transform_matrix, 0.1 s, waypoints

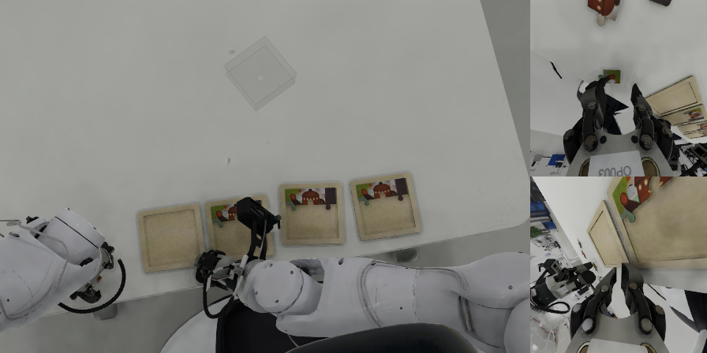R 339 134 25, 43 56 -71, -43 -57 -71, 7. L 348 308 27, -2 1 -100, 71 -71 -2, 40. Camera 131 59 1392, 24 -4 -97, -18 -98 0
right matrix: 0.798 -0.425 0.427 0.339 -0.603 -0.566 0.563 0.134 0.003 -0.706 -0.708 0.025; gripper: 0.007
left matrix: 0.706 0.708 -0.020 0.348 0.708 -0.706 0.015 0.308 -0.004 -0.024 -1.000 0.027; gripper: 0.040

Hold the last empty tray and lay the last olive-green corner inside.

right matrix: 0.799 -0.424 0.425 0.339 -0.601 -0.568 0.563 0.134 0.003 -0.706 -0.709 0.024
left matrix: 0.707 0.707 -0.017 0.346 0.708 -0.706 0.017 0.322 0.000 -0.024 -1.000 0.024; gripper: 0.041
